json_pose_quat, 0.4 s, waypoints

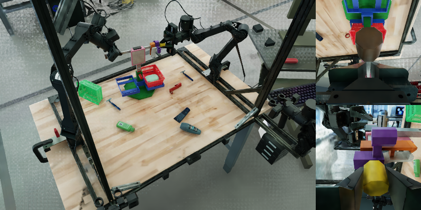R 155 -155 287, -9 100 1, 3 1 -100, 24. L 199 79 290, -10 -67 -73, 98 -17 2, 6. Camera -791 462 1036, 57 -36 -74, -53 -85 0
{"right": {"position": [0.155, -0.155, 0.287], "rotation": [0.710, -0.702, -0.041, 0.023], "gripper": 0.024}, "left": {"position": [0.199, 0.079, 0.290], "rotation": [0.242, 0.715, 0.596, -0.273], "gripper": 0.006}}

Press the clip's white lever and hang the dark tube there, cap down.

{"right": {"position": [0.155, -0.154, 0.286], "rotation": [0.710, -0.703, -0.040, 0.023], "gripper": 0.039}, "left": {"position": [0.197, 0.076, 0.290], "rotation": [0.245, 0.716, 0.591, -0.281], "gripper": 0.000}}
